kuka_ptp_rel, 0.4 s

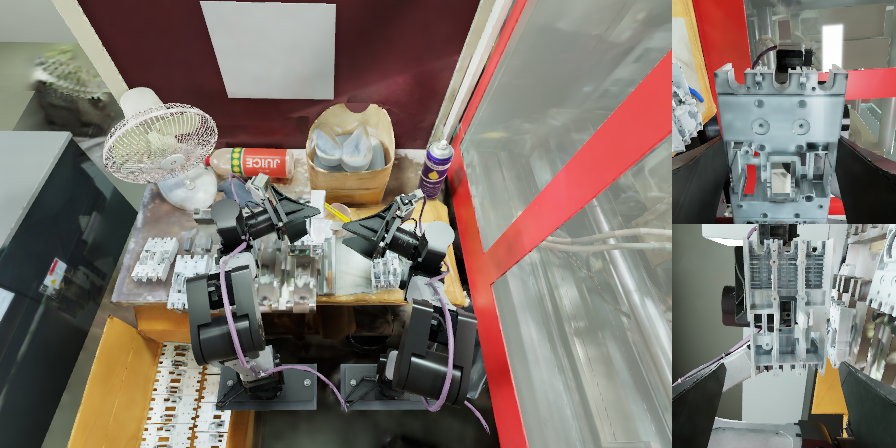R joints -15 81 26 55 -76 85, 286 -39 220, 49 87 0, 9 -4 -100, 86. L joints 13 92 36 56 77 -85, 327 42 216, 45 -89 0, -7 -4 100, 73. Camera -81 9 921, 49 -2 -87, 0 -100 2

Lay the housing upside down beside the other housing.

R: PTP_REL {A1 0.07, A2 0.27, A3 -0.09, A4 1.28, A5 0.04, A6 0.55}
R: GRIP(86.8)
L: PTP_REL {A1 -0.01, A2 -0.06, A3 -0.45, A4 1.07, A5 -0.47, A6 -0.43}
L: GRIP(31.7)
